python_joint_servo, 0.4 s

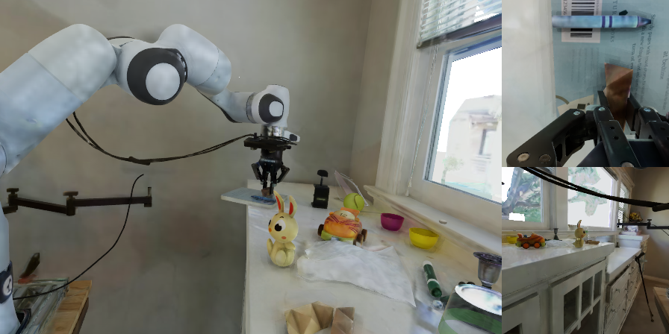R joints 10 41 26 -69 -18 108 -11, 664 338 34, 0 0 -100, -74 68 0, 22. Camera 308 -579 248, 30 94 -14, 95 -29 8
arm.servo_j([0.174, 0.719, 0.448, -1.211, -0.310, 1.877, -0.193])
arm.gripper.move(0.022)

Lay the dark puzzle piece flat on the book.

arm.servo_j([0.173, 0.721, 0.450, -1.205, -0.307, 1.872, -0.196])
arm.gripper.move(0.000)
